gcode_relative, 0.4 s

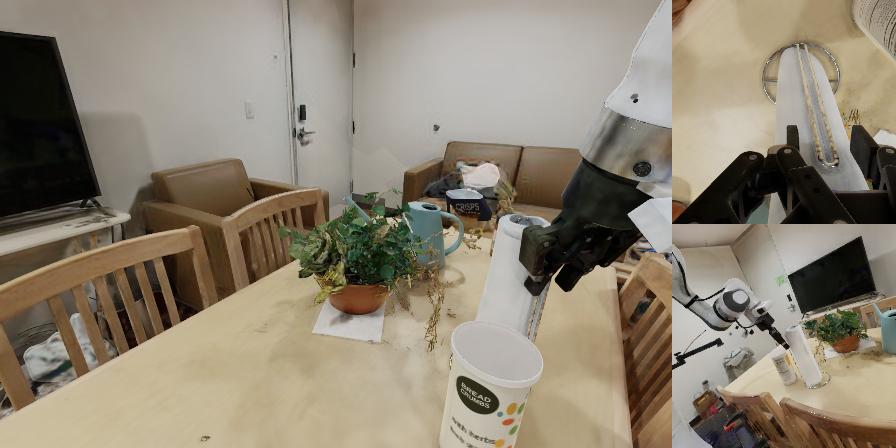R 483 62 220, 25 -13 -96, 44 90 0, 43. Camera 359 493 443, 75 -55 -36, -60 -80 -1

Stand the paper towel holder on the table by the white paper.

G91 G1 X1.7 Y0.0 Z-3.2 A0.0 B0.0 C0.0 S3.7
